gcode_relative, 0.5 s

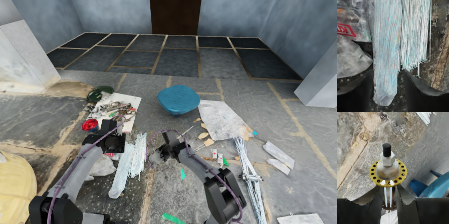R 387 -17 133, 39 47 -79, 58 55 61, 17. L 335 235 183, 50 1 -86, 2 -100 0, 44. Camera -44 -53 876, 70 2 -71, 3 -100 0

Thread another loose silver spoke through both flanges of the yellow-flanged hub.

T1 G91 G1 X3.1 Y4.2 Z-28.7 A-12.6 B11.4 C-1.3 S0.0
T2 G91 G1 X-0.3 Y-1.7 Z0.5 A0.0 B0.1 C-0.2 S43.9
